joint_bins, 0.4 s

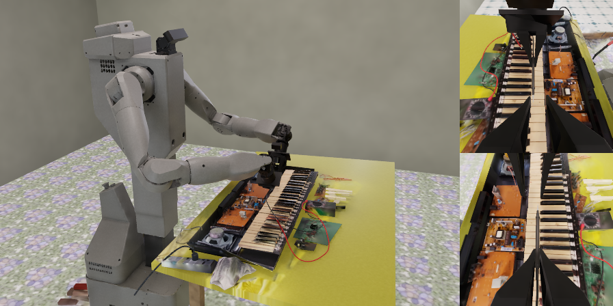R joints -40 -37 55 87 -11 -28 60, 595 -37 145, 2 65 -76, 100 -3 1, 7. L joints 30 33 -36 -87 2 21 74, 589 64 176, -4 -74 -67, -100 5 0, 26. Torso joints -380. Camera 941 -1719 927, -29 89 -34, 95 31 0

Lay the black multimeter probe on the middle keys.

128 130 128 131 129 122 125 6 128 128 128 128 128 128 128 73 128
